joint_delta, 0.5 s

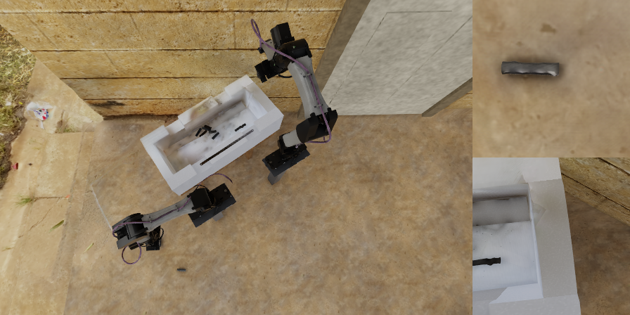R joints -13 74 89 -79 -4 -10, 270 -261 748, 45 -3 -89, -4 -100 1, 87. L joints 82 177 84 11 2 21, 57 565 116, 5 12 -99, 87 -49 -1, 82. Camera -211 201 1585, 27 -17 -95, -54 -84 0

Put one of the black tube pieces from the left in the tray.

R500500500500500500501 L531593585518520547501
